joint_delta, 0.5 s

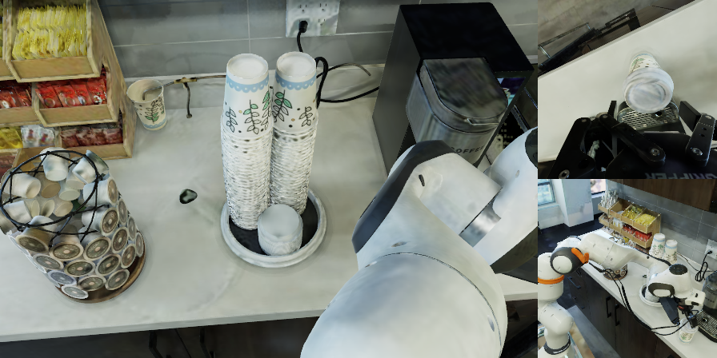R joints 19 12 -53 -114 19 139 -27, 562 -343 170, 28 -13 -95, 32 95 -3, 88. Camera 147 -7 850, 60 3 -80, 4 -100 -1

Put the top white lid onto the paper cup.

R517264505393238464672500
